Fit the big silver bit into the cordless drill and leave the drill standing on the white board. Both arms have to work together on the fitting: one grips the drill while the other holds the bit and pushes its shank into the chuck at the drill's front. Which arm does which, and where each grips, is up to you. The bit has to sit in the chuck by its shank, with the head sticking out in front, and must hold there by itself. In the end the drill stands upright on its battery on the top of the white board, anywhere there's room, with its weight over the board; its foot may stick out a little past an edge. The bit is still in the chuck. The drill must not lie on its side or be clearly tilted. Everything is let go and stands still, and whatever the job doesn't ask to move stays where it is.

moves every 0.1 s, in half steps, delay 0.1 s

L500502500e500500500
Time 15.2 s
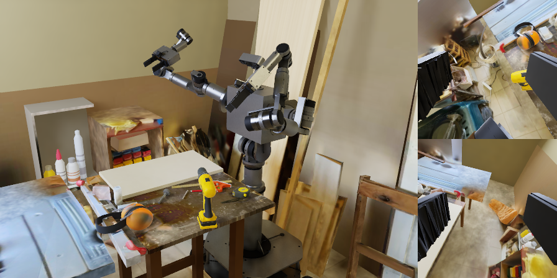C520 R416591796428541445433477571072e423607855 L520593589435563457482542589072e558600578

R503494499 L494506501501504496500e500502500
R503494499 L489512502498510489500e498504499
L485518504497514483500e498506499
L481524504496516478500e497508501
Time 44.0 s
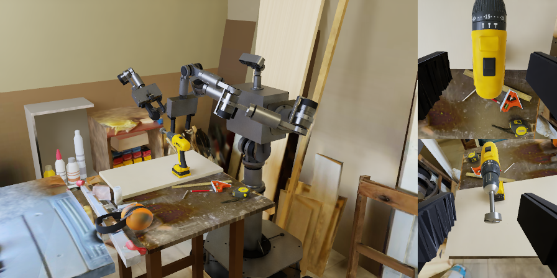C520 R434644743552563443417522449060e422660792 L465652701489598517583500556073e525593643

hold
hold
hold
hold
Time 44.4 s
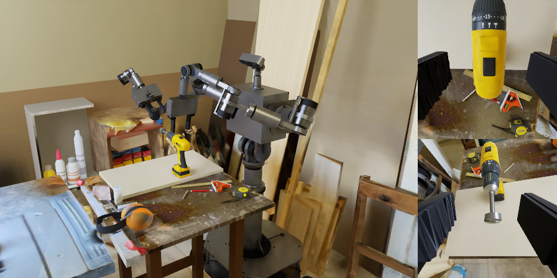C520 R434644743552563443417522449060e422660792 L465652701489598517583500556073e525593643

hold
hold
hold
hold
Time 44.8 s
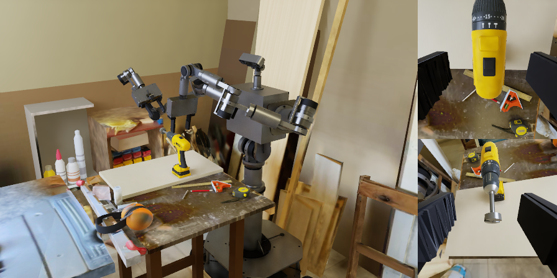C520 R434644743552563443417522449060e422660792 L465652701489598517583500556073e525593643

done
